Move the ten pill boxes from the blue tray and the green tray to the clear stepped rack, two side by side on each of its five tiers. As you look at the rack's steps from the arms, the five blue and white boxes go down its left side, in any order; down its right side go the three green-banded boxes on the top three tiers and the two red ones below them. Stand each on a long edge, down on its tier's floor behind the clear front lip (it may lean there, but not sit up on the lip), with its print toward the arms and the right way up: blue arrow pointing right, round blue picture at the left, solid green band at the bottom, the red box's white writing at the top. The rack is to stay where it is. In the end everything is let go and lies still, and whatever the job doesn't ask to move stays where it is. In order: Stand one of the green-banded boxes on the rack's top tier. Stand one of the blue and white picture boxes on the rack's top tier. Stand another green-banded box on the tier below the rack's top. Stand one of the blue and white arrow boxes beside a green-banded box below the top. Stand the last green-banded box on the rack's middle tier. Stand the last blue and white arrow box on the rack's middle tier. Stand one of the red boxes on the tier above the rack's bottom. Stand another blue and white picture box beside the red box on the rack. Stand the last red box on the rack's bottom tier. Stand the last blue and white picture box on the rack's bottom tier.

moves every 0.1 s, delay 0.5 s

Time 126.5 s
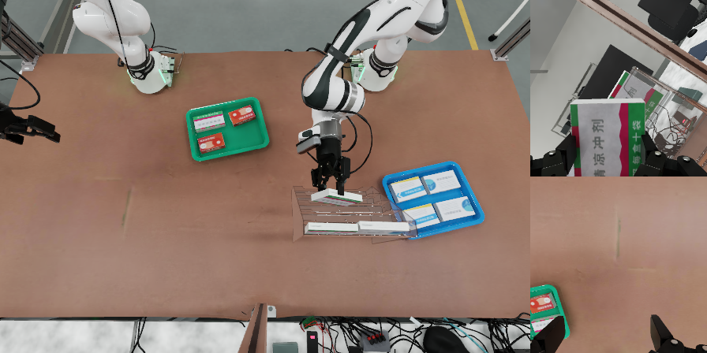C570 R354652329500600508400501495089e358594441 L543683300499502400447585502066e598601433

L501492488
L501492488
L501494489
L501497492
L500499496
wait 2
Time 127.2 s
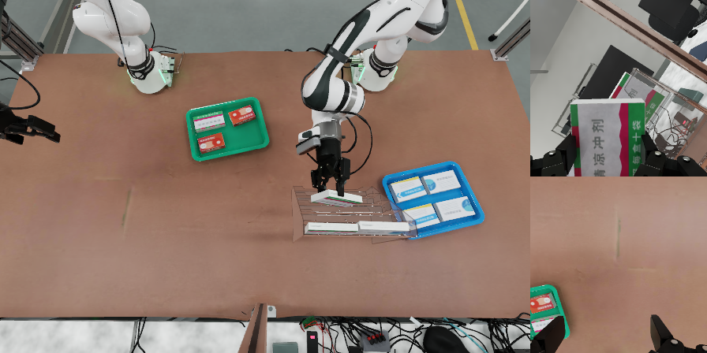C570 R354652329500600508400501495089e358594441 L543682299499502400447585502066e598601433

hold
hold
L498501494
L498503487499500498490
L498504482
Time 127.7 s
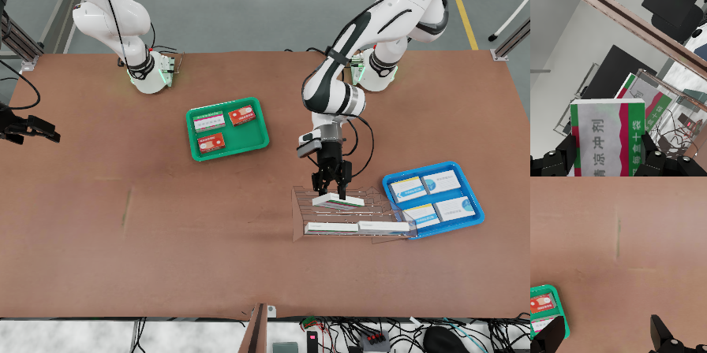C570 R354652329500600508400501495089e358594441 L543681296500501400447585501066e597602432

L498506478499501498490
L498507481
L499506484
L499509490
L499512494
L499515497
L499516499
L499514499
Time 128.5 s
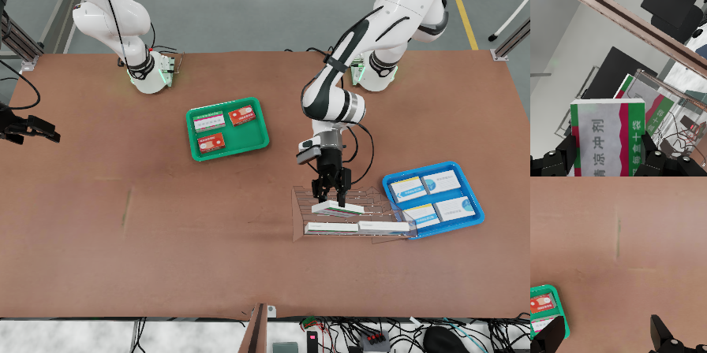C570 R354652329500600508400501495089e358594441 L543682291499499400448586500066e596604428

L500508499
L500505499
L500504500
L500505501
L500506501
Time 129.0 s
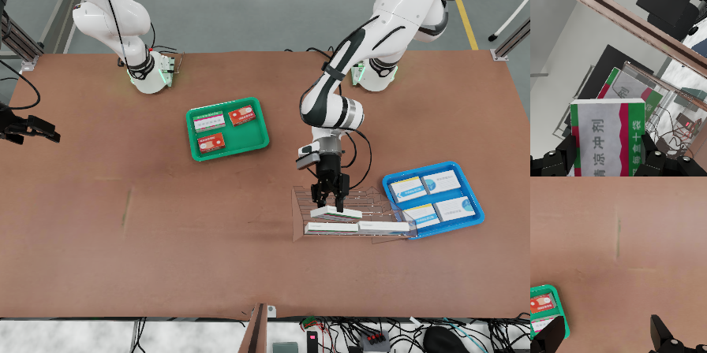C570 R354652329500600508400501495089e358594441 L543687289498501400449586502066e594607425

L500505501
L500503501
hold
L499498501
L499497501
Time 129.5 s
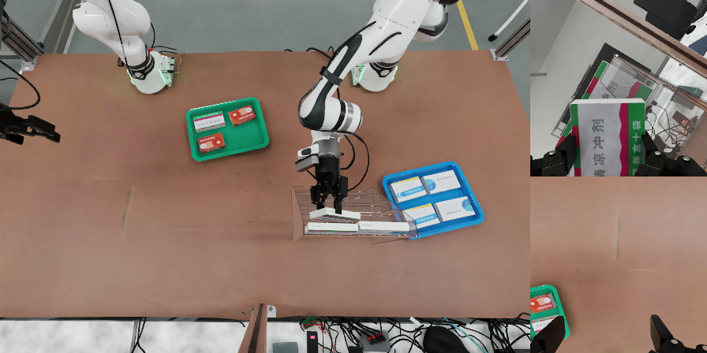C570 R354652329500600508400501495089e358594441 L543691289498501400449586502066e593608424

L499498501
L499499502
hold
hold
hold
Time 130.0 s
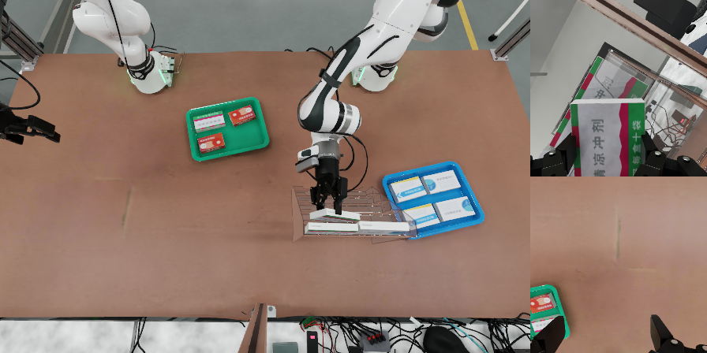C570 R354652329500600508400501495089e358594441 L543692289498501400449586502066e592609423

hold
L501500501500500500515
L501500501500500500515
L501500501500500500515
L501500501500500500512
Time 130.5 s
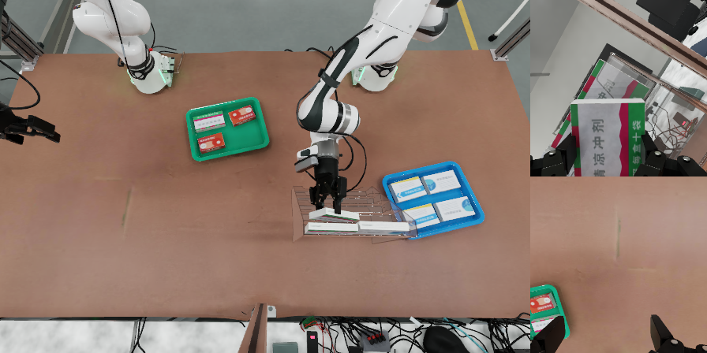C570 R354652329500600508400501495089e358594441 L542692289498499400448585500066e592609423

hold
hold
hold
hold
hold
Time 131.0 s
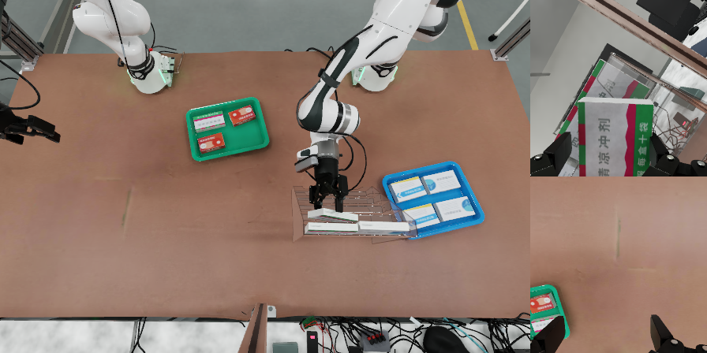C570 R354652329500600508400501495089e358594441 L542692289498499400448585500081e592609423

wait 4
L501500504
L501500508
L501500515
L501500522
L504498534
L507496545503500499500
L520501557514498496500
L533503564523496494500
L548507562534492490500
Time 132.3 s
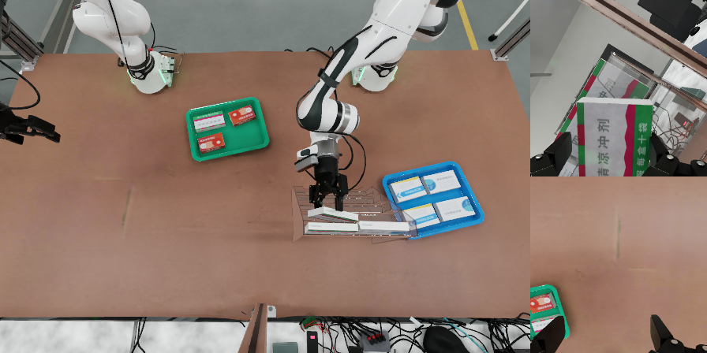C570 R354652329500600508400501495089e358594441 L542692290498498400448585499081e592609424

L556508558540489486500
L557507547540486485500
L551508537539486486500
L544512529537486487500
L538517524537486488500
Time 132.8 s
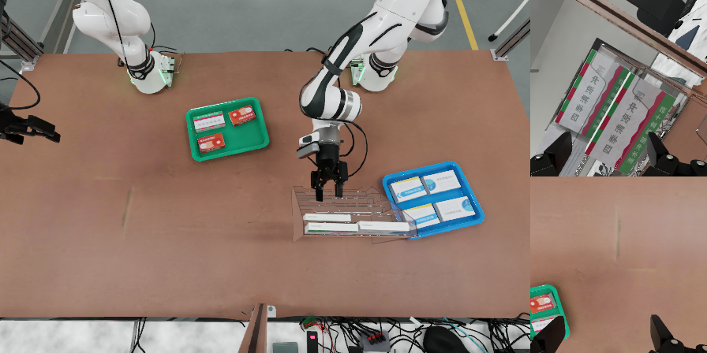C570 R354652329500600508400501495089e358594441 L546697304499511401451587510081e597603430

L538522522538485489500
L540522519540484491500
L549524515542486496500
L555528511544488502500
L559533505538498512500
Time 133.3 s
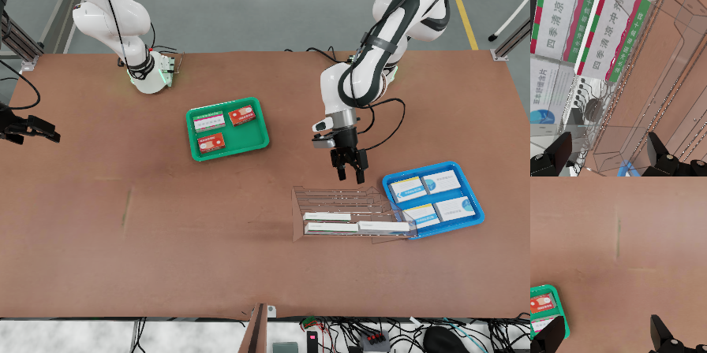C570 R354652329500600508400501495089e358594441 L567702319525554420462582543081e608595443

L561536500532506520500
L555533497523512525500
L549529497516516527500
L540524497510517524500
L533520496507516521500
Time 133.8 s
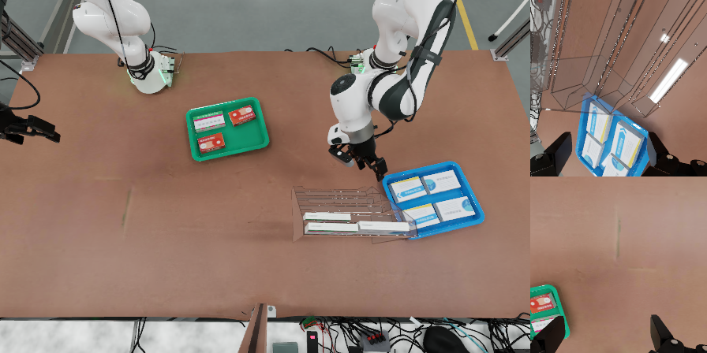C570 R354652329500600508400501495089e358594441 L588711329544583465457554572081e610595442

L530519493506514517500
L529519489505513515500
L529521486505510511500
L529521482504508508500
L523520480504505506500
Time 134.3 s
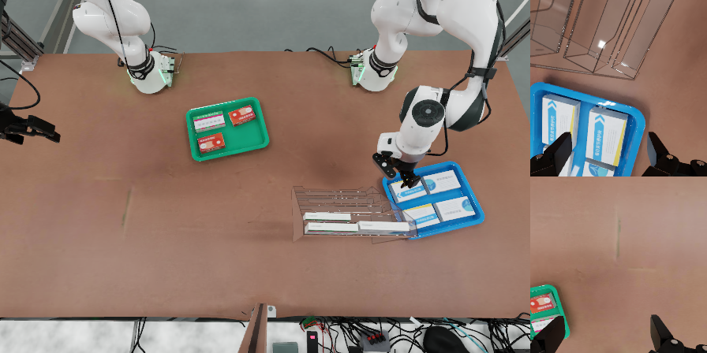C570 R354652329500600508400501495089e358594441 L612724332517598490459516590081e617596438

L516518480503504505500
L508514480502503504500
L504511481500502504500
L499507482499501504500
L498503483498501504500
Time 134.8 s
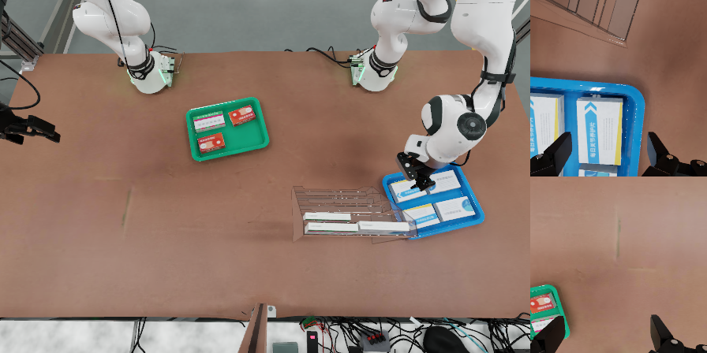C570 R354652329500600508400501495089e358594441 L626733335503600499469502595081e620598432

L497499483497501504500
L497497483497501504500
L496496483497501504500
L496495483497501504500
L496496483497501504500
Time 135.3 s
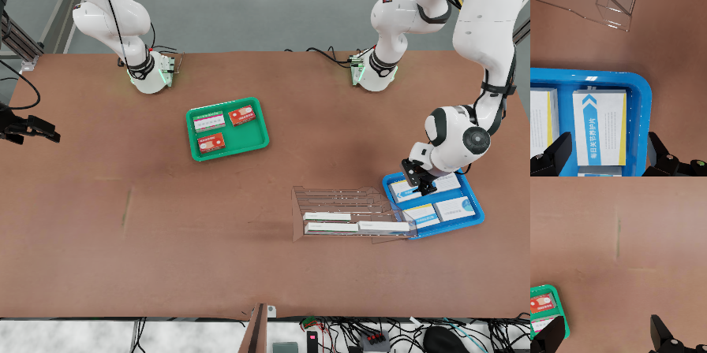C570 R354652329500600508400501495089e358594441 L631740334502600504471497596081e621601426

L496496484497501504500
L496496484497501504500
L496496484497500504500
L496496484497500504500
L496496484497500504500
L497496484497501503500
L497496484497501503500
L497497486497501503500
L497498488498500503500
L497498489498500503500
L498498489498500503500
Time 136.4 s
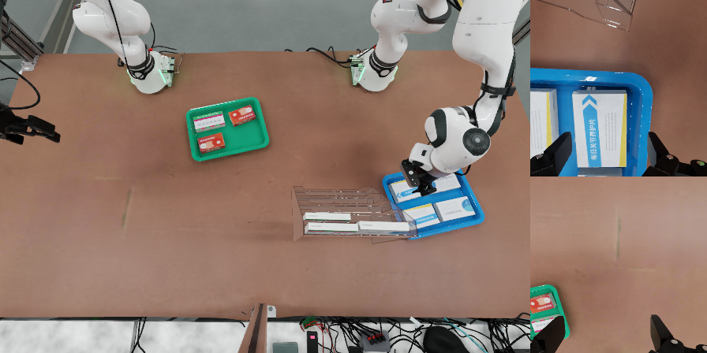C570 R354652329500600508400501495089e358594441 L631740333502600504472497596081e621602425

L498498489498500503500
L498498489498500502500
L498498489498500502500
L497498490498501502500
L497498490498501502500
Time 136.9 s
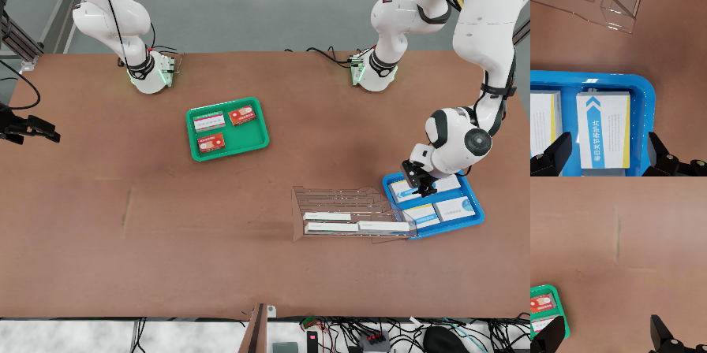C570 R354652329500600508400501495089e358594441 L631740332501600503472497596081e621602425

L497498490498501502500
L497498490498500502500
L497498490498500502500
L498499491
L498499492
L498499492
L498499492
L498499492
L498499493
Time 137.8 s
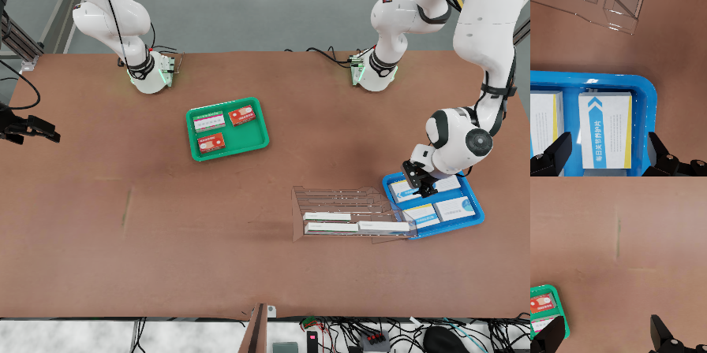C570 R354652329500600508400501495089e358594441 L631739331501600503472498596081e621602425

L498499493
L498499494
L499500495
L499500495
L499500495
L499499495
L499499495
L499499495
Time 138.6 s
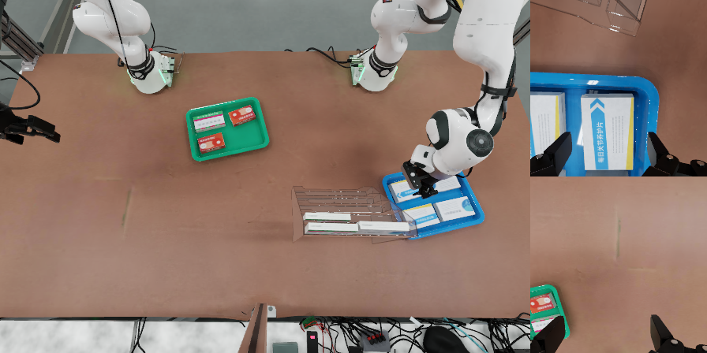C570 R354652329500600508400501495089e358594441 L631739331500600502472498596081e621602424

L499499496
L499499496
L499500496
L499500497
L499500497
L497512495499500500509
L494524494498500500509
L493533493498500500509
L491538493
L492529495
L492524494
L493518493
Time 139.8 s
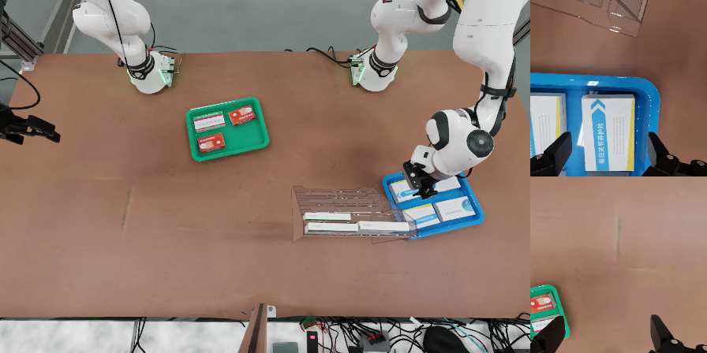C570 R354652329500600508400501495089e358594441 L631740330500600502472498596085e621603423

L494512494
L494511494
L494511495
L494510495
L495510495
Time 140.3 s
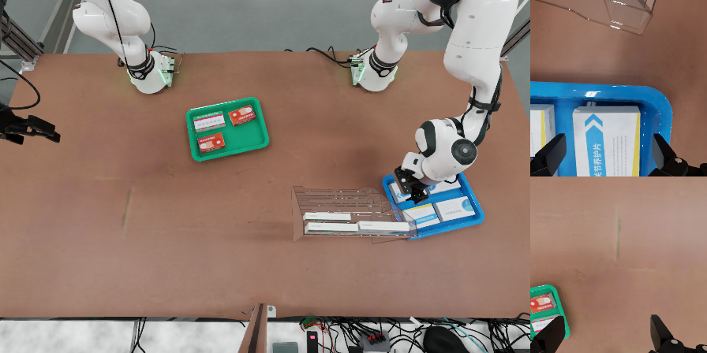C570 R354652329500600508400501495089e358594441 L629752329500600502472498596090e620607416

L495510495
L495508495
L495508496
L495508496
L495506496
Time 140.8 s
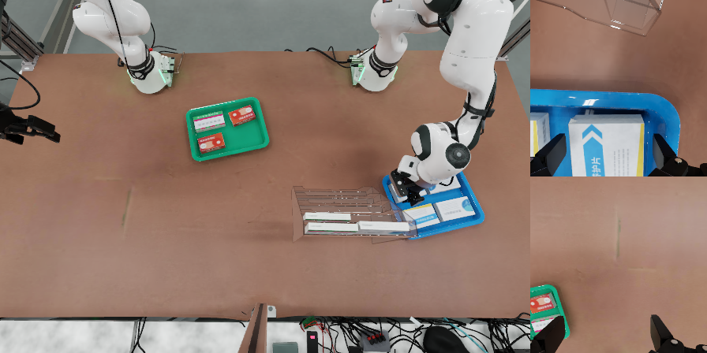C570 R354652329500600508400501495089e358594441 L628756329500600502472498596090e620610413

L496503496
L496501496
L497499496
L497499496
L497499496
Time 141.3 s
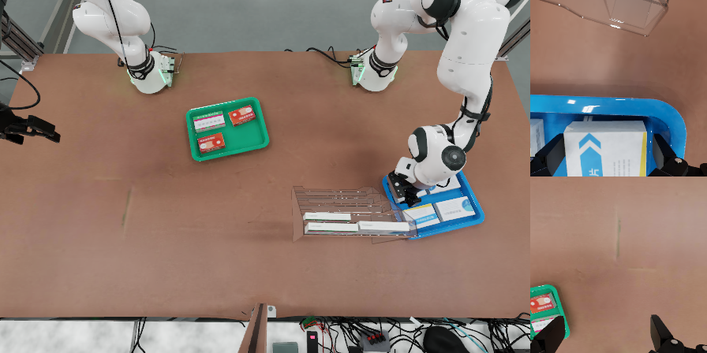C570 R354652329500600508400501495089e358594441 L627760329500600502472498596090e620612411

L497499497
L497500498
L498500498
L498500499
hold
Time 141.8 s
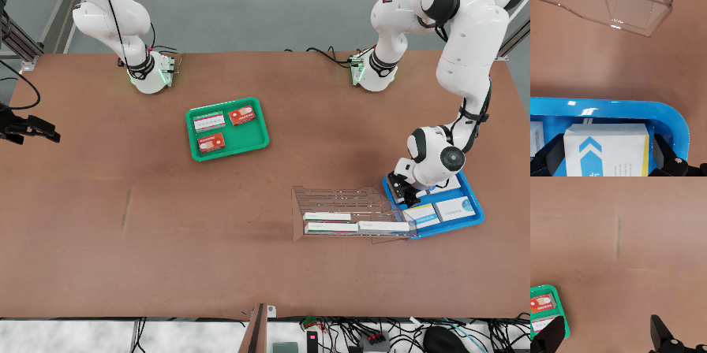C570 R354652329500600508400501495089e358594441 L627760328500600501472499596090e619612411

hold
L499500499499499500460
L499500499499499500460
L499500500500499500460
L499501501500499500460
L499501502500499500460
L499501502500499500460
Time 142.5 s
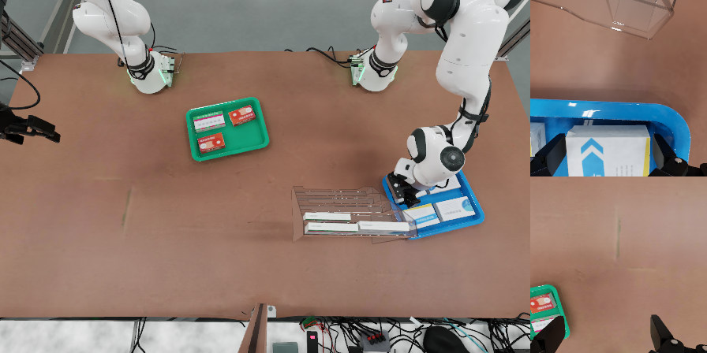C570 R354652329500600508400501495089e358594441 L627760328500600501472499596090e619612411

L499501502
L499501502
L499501502
L499501502
L499501502
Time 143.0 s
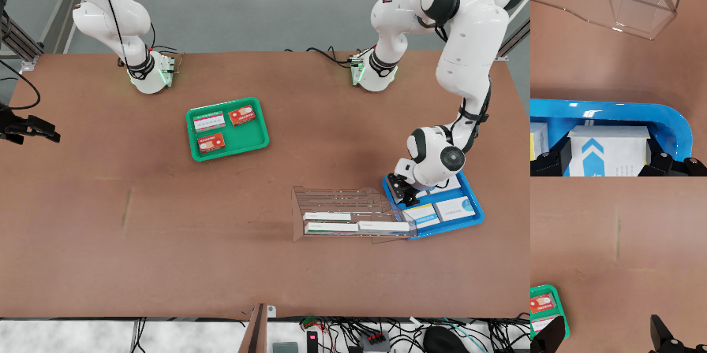C570 R354652329500600508400501495089e358594441 L627760327500600500472500596073e619612411

L499501502
L499497502
L499492502
L497480502
L495468503
L487447505496500499490
L480429509493501498490
L469414516490497494490
L463406523489492489490
L461410525488488485490
L461418525488486483490
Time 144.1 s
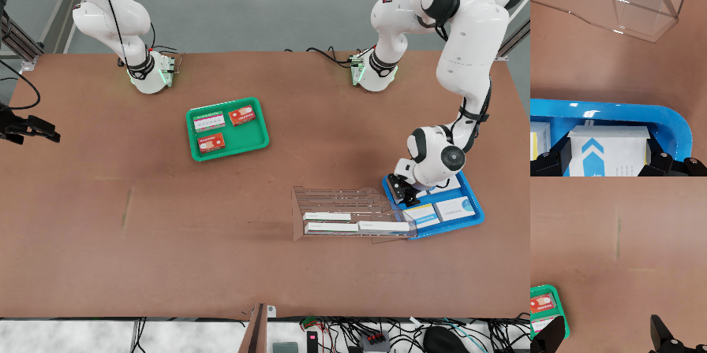C570 R354652329500600508400501495089e358594441 L626758326500600499470501596073e619611413

L460425520484488480490
L460428513480491477490
L459432505471501479490
L457433499465510482490
L464441496463517487490
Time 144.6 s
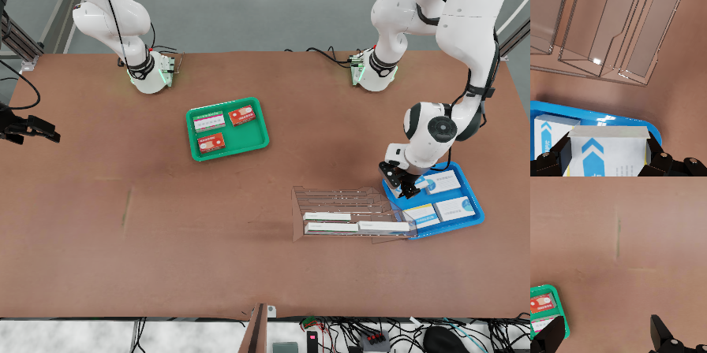C570 R354652329500600508400501495089e358594441 L612732326510599486462516591073e616600430

L472448495464521492490
L478454494466522496490
L482458493468521497490
L482460489468520498490
L480459485467519498490
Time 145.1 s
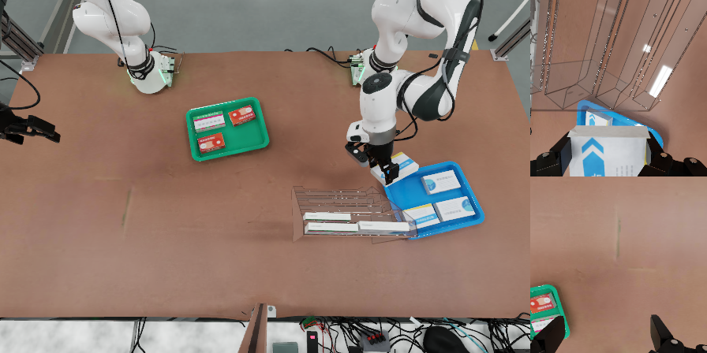C570 R354652329500600508400501495089e358594441 L591709327532584457468553579073e615594446

L476458478465518499490
L474456472463516499490
L472459464463514499490
L468465459465511499490
L470475456471508498490
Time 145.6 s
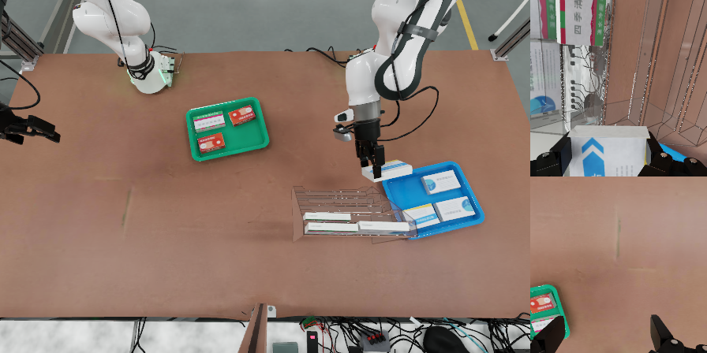C570 R354652329500600508400501495089e358594441 L579698323519556419489583555073e616592452

L472482454476506498490
L477487454484505498490
L482488456489504499490
L486487462492503500490
L491485468493503500490
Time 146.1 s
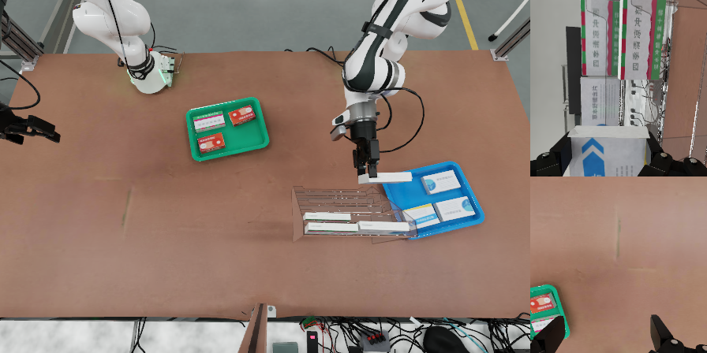C570 R354652329500600508400501495089e358594441 L571686314504518402497598518073e613593449

L495484475494503500490
L497485480494503499490
L498485484495503499490
L498485487495503499490
L498485488495503499490
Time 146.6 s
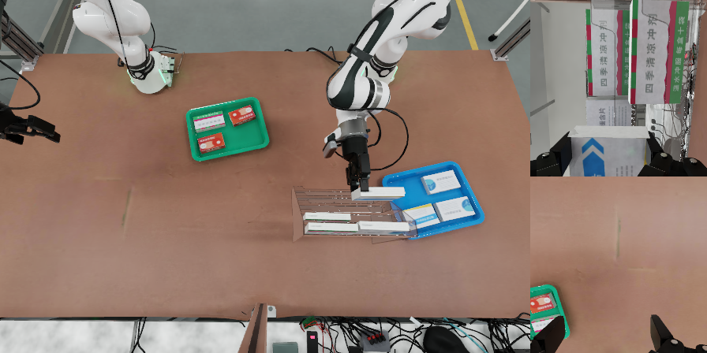C570 R354652329500600508400501495089e358594441 L565687303502506400498600506073e607597437

L498485489495503499490
L498485489495503499490
L498485489495503499490
L498485489495503499490
L498485489495503499490
